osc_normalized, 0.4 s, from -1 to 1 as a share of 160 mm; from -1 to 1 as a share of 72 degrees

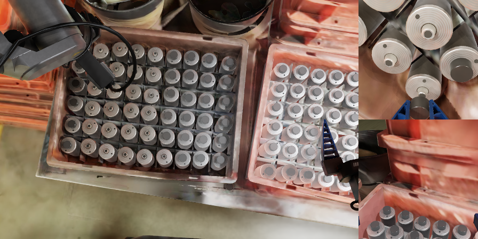R 339 -318 229, 93 25 -27, 27 -96 2, 101. L 491 224 113, 23 5 -97, -70 70 -13, 15. Camera 180 -12 1020, 17 1 -98, 7 -100 0

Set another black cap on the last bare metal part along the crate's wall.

[0.000, 0.000, 0.000, 0.000, 0.000, 0.000, -1.00, 0.000, 0.003, -0.035, 0.000, 0.000, 0.000, 1.00]
